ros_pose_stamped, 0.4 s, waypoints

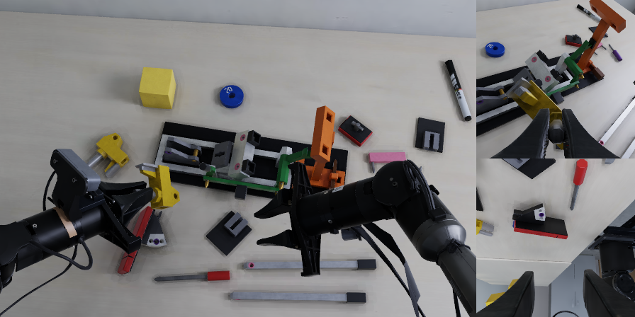R 227 -35 186, -10 75 -66, -98 -17 -4, 37. L 246 155 231, 61 -64 -46, -60 -76 26, 11. Camera -1 -14 951, 40 4 -91, 10 -99 0
right_pose: {position: {x: 0.2273, y: -0.0346, z: 0.1855}, orientation: {x: -0.702, y: 0.580, z: 0.305, w: 0.281}}
right_gripper: {position: 0.0368}
left_pose: {position: {x: 0.2463, y: 0.1555, z: 0.2311}, orientation: {x: 0.828, y: -0.216, z: 0.440, w: 0.273}}
left_gripper: {position: 0.0115}

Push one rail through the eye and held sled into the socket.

right_pose: {position: {x: 0.2083, y: -0.1138, z: 0.1314}, orientation: {x: -0.708, y: 0.597, z: 0.288, w: 0.243}}
right_gripper: {position: 0.0371}
left_pose: {position: {x: 0.2462, y: 0.1555, z: 0.2309}, orientation: {x: 0.828, y: -0.215, z: 0.440, w: 0.273}}
left_gripper: {position: 0.0000}
